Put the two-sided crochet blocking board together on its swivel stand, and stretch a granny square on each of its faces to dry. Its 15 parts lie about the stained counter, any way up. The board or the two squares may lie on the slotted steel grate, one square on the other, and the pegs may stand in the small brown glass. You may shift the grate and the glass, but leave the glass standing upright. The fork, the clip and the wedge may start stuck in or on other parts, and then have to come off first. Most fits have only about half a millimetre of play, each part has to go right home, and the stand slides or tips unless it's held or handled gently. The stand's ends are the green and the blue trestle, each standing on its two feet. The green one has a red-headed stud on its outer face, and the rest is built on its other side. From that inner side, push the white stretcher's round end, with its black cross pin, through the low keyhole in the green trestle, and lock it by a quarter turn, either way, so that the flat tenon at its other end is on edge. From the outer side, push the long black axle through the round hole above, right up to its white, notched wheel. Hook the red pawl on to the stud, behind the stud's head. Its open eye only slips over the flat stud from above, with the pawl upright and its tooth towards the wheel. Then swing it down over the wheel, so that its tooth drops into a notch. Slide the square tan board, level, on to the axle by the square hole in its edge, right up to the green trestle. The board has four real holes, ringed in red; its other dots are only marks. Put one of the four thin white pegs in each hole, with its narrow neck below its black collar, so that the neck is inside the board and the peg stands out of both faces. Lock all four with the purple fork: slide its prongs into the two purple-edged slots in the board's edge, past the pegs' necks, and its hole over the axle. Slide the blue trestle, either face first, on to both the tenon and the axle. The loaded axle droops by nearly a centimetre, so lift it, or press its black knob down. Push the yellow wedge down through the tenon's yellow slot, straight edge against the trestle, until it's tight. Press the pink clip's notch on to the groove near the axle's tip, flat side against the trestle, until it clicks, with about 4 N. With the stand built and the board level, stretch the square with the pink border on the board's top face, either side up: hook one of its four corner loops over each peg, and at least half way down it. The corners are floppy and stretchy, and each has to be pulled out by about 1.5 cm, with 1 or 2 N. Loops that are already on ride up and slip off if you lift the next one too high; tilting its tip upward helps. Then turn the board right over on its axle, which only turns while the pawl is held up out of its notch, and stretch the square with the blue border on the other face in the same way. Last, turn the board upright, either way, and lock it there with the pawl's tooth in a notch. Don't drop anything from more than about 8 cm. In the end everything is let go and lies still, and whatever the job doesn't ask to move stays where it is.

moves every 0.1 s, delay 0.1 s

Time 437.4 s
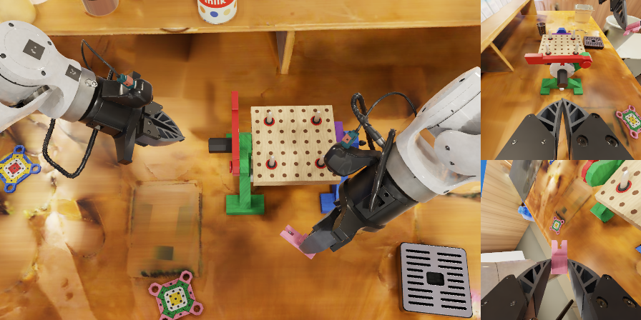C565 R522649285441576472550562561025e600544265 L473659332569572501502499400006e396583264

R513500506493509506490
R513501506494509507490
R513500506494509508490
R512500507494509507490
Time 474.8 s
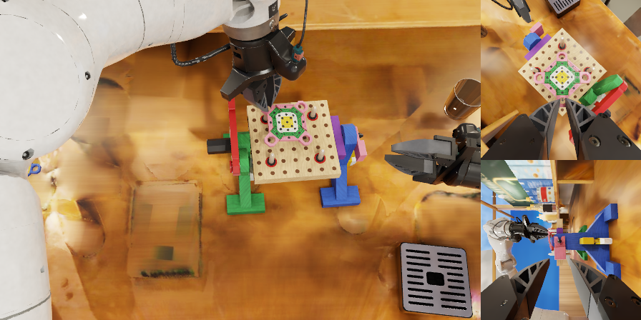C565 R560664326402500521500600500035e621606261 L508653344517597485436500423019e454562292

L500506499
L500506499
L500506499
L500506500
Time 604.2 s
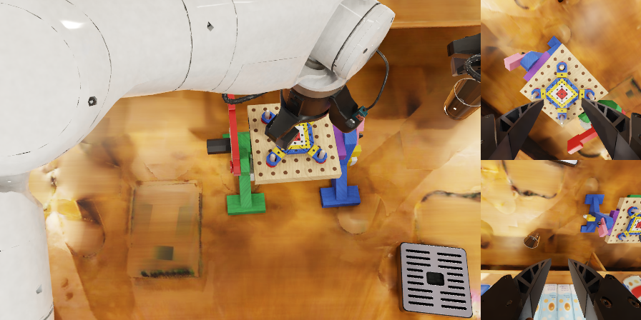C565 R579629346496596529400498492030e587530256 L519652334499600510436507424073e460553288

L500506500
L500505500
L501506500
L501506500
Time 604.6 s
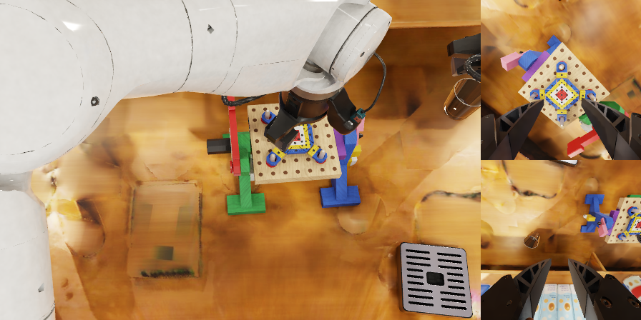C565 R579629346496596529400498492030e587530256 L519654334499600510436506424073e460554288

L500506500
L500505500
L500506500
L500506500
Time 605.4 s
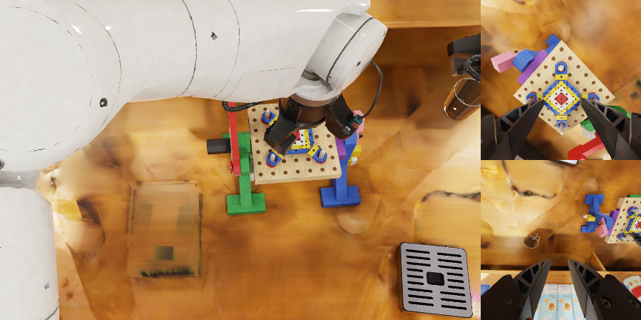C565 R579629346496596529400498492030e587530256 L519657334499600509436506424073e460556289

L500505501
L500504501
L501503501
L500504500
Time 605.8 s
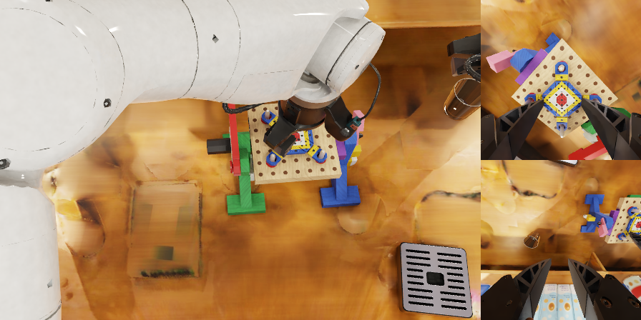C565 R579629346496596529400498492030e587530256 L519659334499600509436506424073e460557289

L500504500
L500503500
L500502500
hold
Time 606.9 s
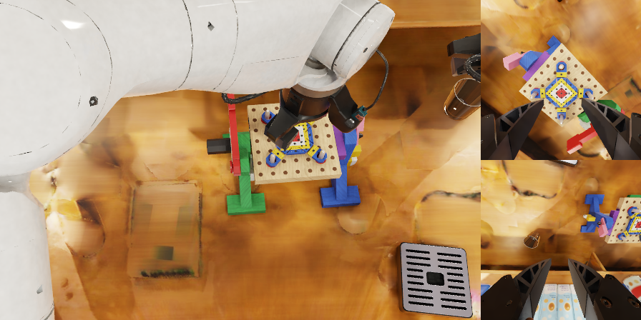C565 R579629346496596529400498492030e587530256 L518650333498600509436505424073e460553287

L501490501
L501498500
hold
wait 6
L495493499498497493467
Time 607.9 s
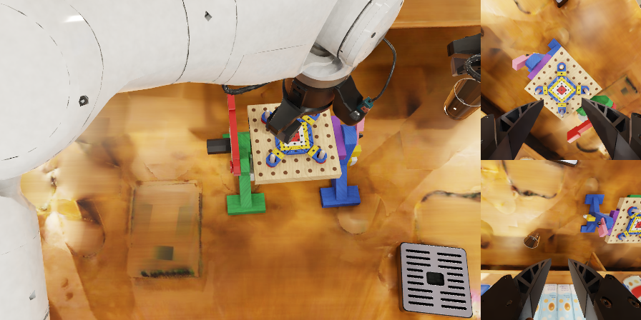C565 R579629346496596529400498492030e587530256 L519646333498600509435506424073e458551286

L490486499496495487467
L484483501495493484480
L485483500494493483500
L485485499494493483500
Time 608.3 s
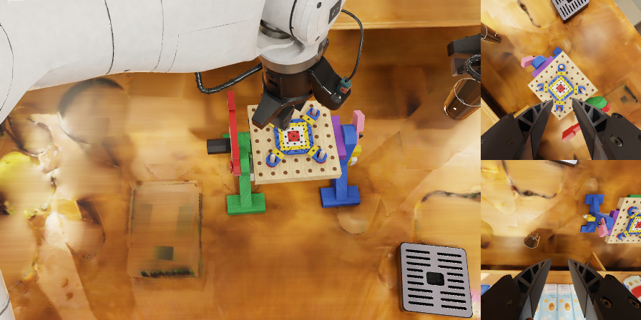C565 R579629346496596529400498492030e587530256 L515641333515599503442512420041e446551285

L485488499494494483500
L483491498494494483500
L482493499494493483500
L481497499493493483500
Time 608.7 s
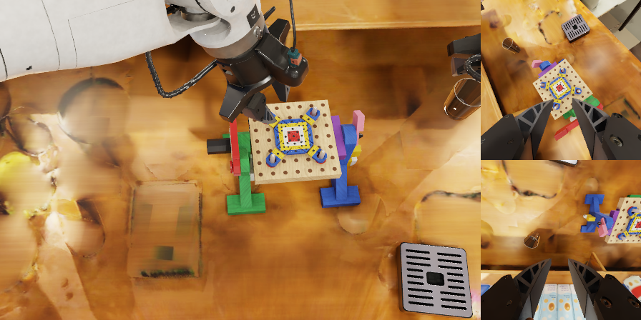C565 R579629346496596529400498492030e587530256 L510636333539592498452518414041e428555282

L480499499493493483500
L479502498494493483500
L478503498494493484500
L478503498493493484500
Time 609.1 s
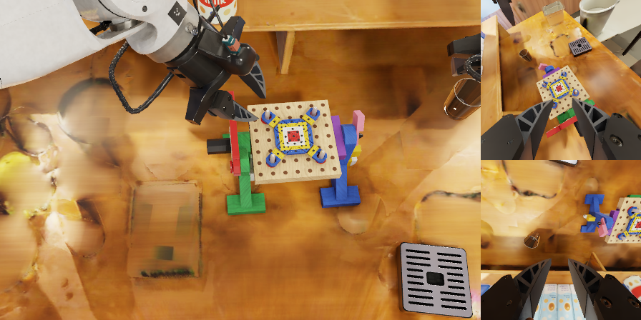C565 R579629346496596529400498492030e587530256 L502634332560580495465521409041e414562277

L478503498493494484500
L478504498493494483500
L477504500493493483500
L477506499493492484500
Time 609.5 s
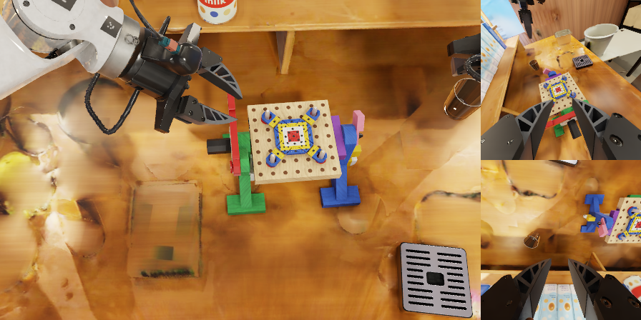C565 R579629346496596529400498492030e587530256 L495634332578562494477520405041e404571271

L478507499493492484500
L479514499493493484500
L480521499493494484500
L481531498492494485500
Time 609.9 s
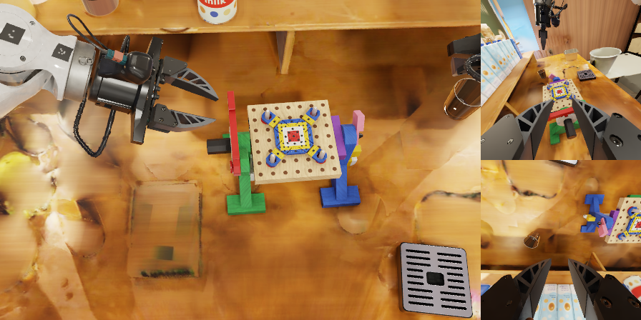C565 R579629346496596529400498492030e587530256 L487636332591541497490516402041e398580266

L483538498492493485500
L489529497494495491500
L491530496495497493500
L492528499496497490500
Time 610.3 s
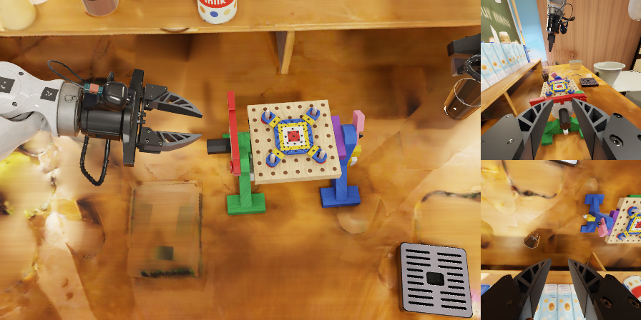C565 R579629346496596529400498492030e587530256 L482646332597524501499510400041e397590266

L491535497494496491500
L495524497496497495500
L496519498497498496500
L497515499498499495500
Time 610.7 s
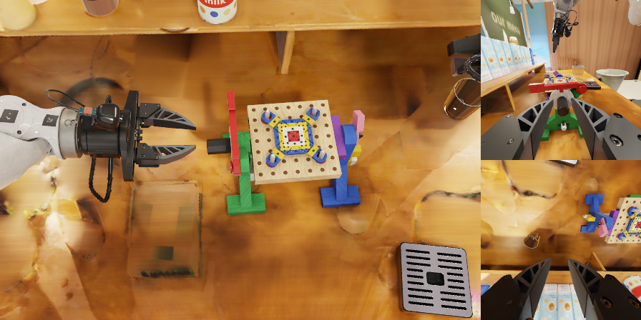C565 R579629346496596529400498492030e587530256 L479655331599513505504505400041e399598268

L496518498497499496500
L497515498498498496500
L498512498498498497500
L499511498498499498500
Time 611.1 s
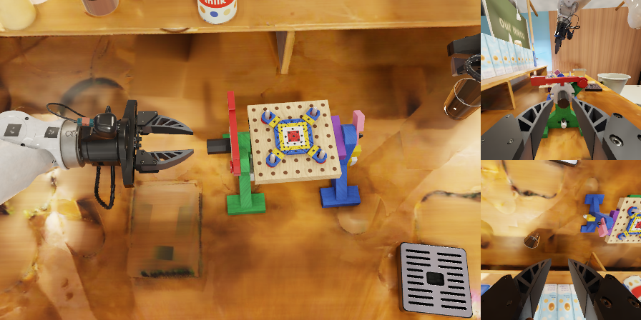C565 R579629346496596529400498492030e587530256 L477660331600507507506502400041e401603269

L499508499499500498500
L499507499499500498500e501512497
L498507499499499498500e500512496
L498507499
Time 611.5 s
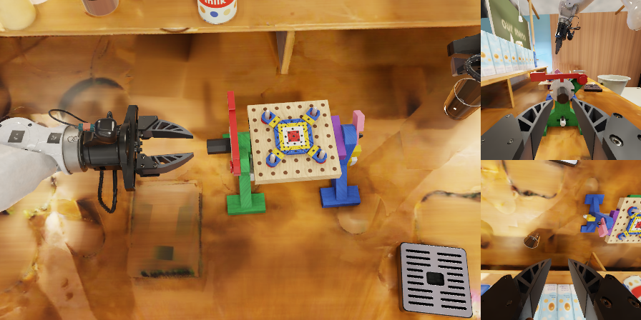C565 R579629346496596529400498492030e587530256 L477663331600504507507501400041e402607269

L497508499498499499500
L499504499
L500503499
hold
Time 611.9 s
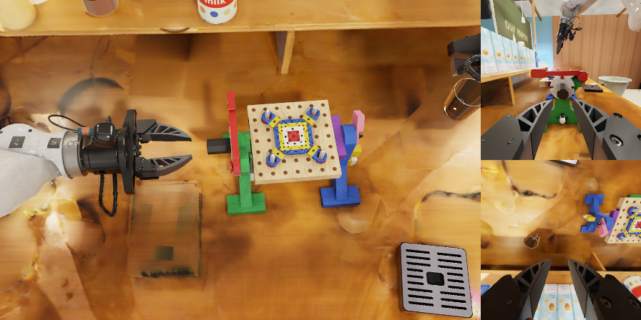C565 R579629346496596529400498492030e587530256 L476665331600503508508500400041e403609269

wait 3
R495499504e497500503
R481497516503499498500e489500510
R460496529506498496500e479501520
R436498535507497496500e470504528
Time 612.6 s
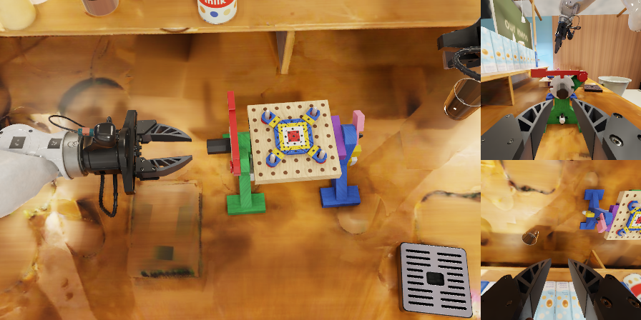C565 R574629351498595532400501492030e584531259 L476665331600503508508499400041e403609269

R415505532506497497500e463509534
R398513521503497498500e458514537
R387522503500498501500e456518536
R385529484496499503500e456522532
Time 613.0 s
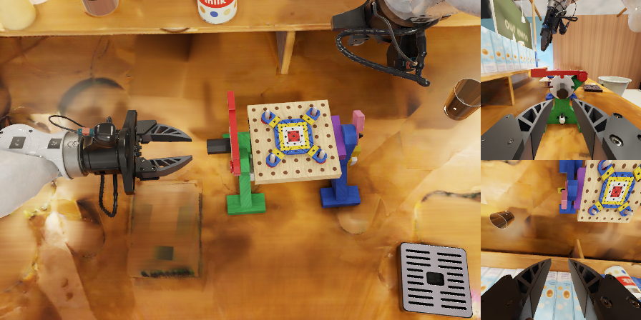C565 R540631361501592539400505491030e570534272 L476665331600503508508499400041e403609269

R394532467492499503500e459524528
R409529459490499503500e465523522
R431523460491500503500e473519515
R459514472494500502500e484512509
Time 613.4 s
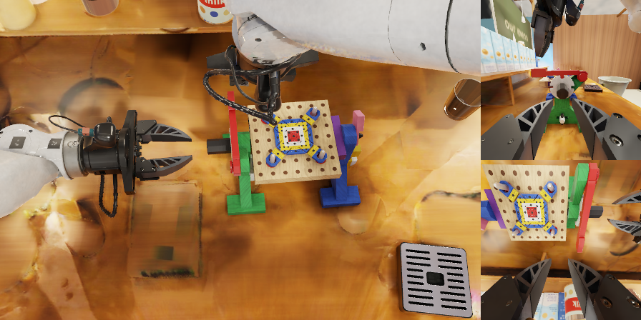C565 R501643349498596528400500492030e555543282 L476665331600503508508499400041e403609269

R483506488e494505504
R496501498
hold
hold
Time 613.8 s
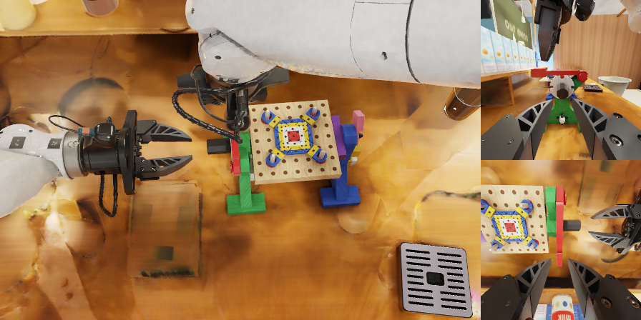C565 R494646344497597525400499492030e552546284 L476665331600503508508499400041e403609269

hold
R499505501 L505500500
R500510503 L508499500
R500512503500500499500 L511498499
R501511504 L510498500
R501510503500501499500 L509499499
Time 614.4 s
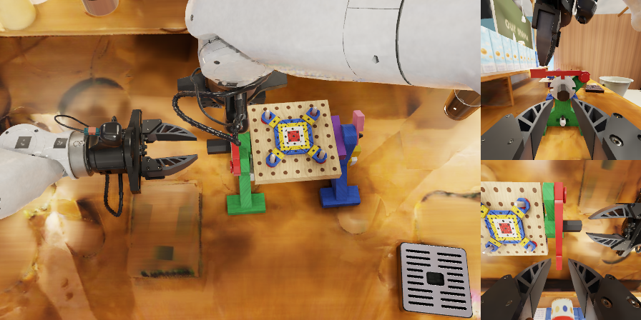C565 R494649345497597525400499492030e551547285 L479665332600503508509499400041e403609269

R501509503 L508499499
R501506502 L505499499e499504497
R501505502 L505499499e498505496
R501506503 L504499500
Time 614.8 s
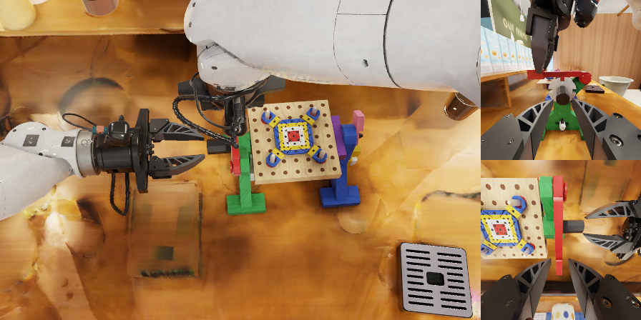C565 R494652345498597524400499493030e550549287 L482665332600503508508500400041e403609270

R501507503 L505500499
R501506502 L505499499
R500506502 L505499499
R500506502 L504499499
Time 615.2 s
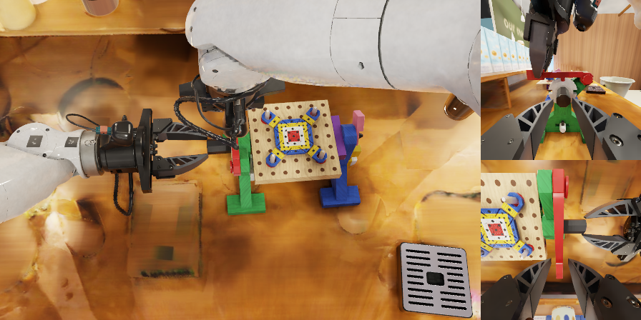C565 R494654346498597525400499493030e549550287 L483665332600503508508499400041e403610269

R501505502 L505499500
R501504503 L505500499
R501503502 L505500499
R501502501 L505499499
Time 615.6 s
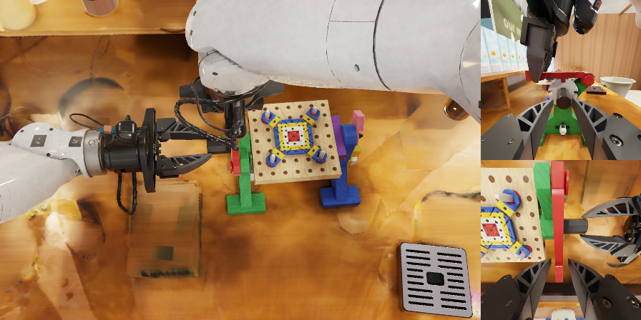C565 R494656347498597525400499493030e549551288 L484665332600503508508499400041e404610270

L506499499e499504497
L506499499e499504497
L505499500
L505500499
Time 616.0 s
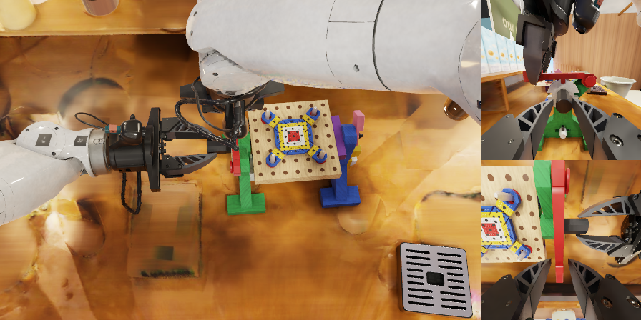C565 R494656347498597525400499493030e549551288 L487665332600503508508499400041e404611269

L504499499
L502499499
hold
hold
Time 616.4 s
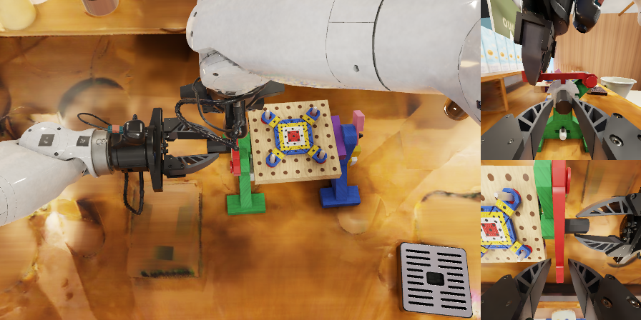C565 R494656347498597525400499493030e549552288 L487665332600503508508499400041e404611269

hold
R500500500500500500493 L501499499500500500493
R500500500500500500493 L501499499500500500493
R500500500500500499486 L500500499500500500486
R500500500500500499486 L499501500500500500486
R499499500500500500488 L499500500500500500486
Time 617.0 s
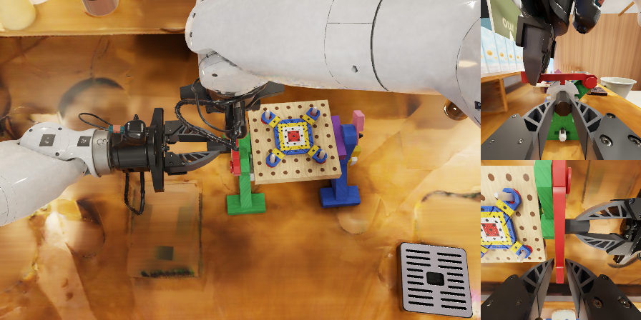C565 R494656347498597525400500492017e548552288 L488664332600503508508499400028e404611269

R500499500500500501491 L499500500500500500486
R500499500500500500492 L499500500500499500486
R500499500500500500495 L499500500500499500493
R500499500500500500495 L499500500500500500493
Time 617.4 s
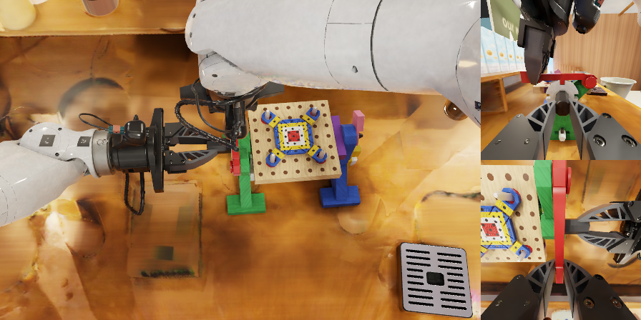C565 R494656347498597525400500492010e548552288 L488664332600503508508499400024e404611269

L499500500501500500493
hold
hold
hold
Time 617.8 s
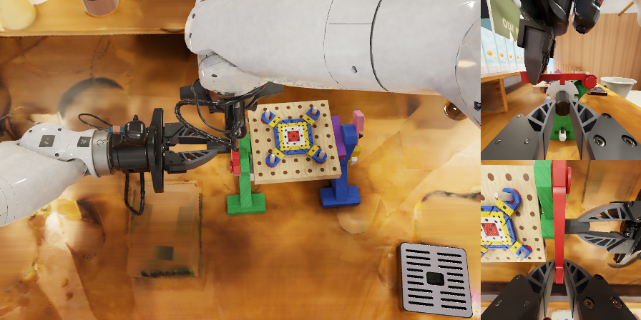C565 R494656347498597525400500492010e548551288 L488664332600503508508500400024e404611269

R500493499507500501490
R500487499513500501490
R500484497516500501490
R500484496516500501490
R500485495515499501490
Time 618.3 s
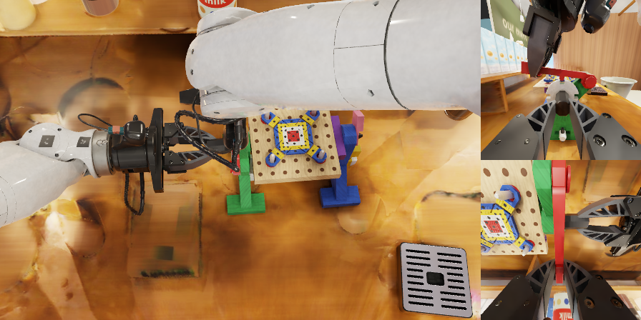C565 R494651346497591542400500494011e549545284 L488664332600502508508500400024e404611269

R500485494515499501490
R499491495509499500490
R499497497503499500490
hold
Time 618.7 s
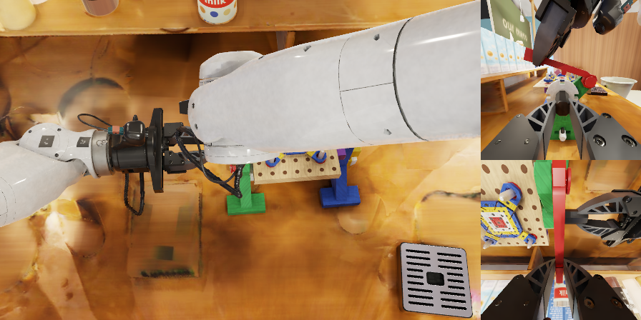C565 R494647345496583556400500493011e548541279 L488664332600502508508500400024e404611269

hold
hold
L501500500491500499490
L501500500483500498490
L501500500481500498490
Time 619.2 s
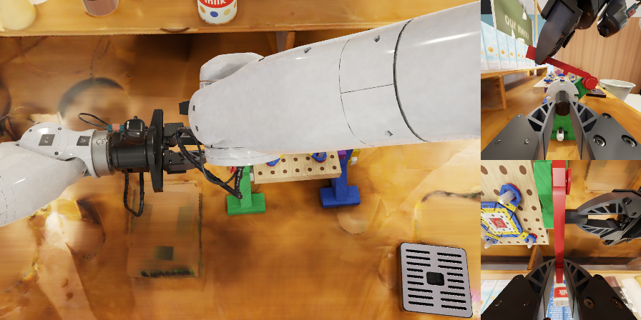C565 R494647345495582557400499493011e549541279 L488664332600502508509495401024e404611269

L501500500481500498490
L500500500481500499490
L500500500482500499490
L500500500482500498490
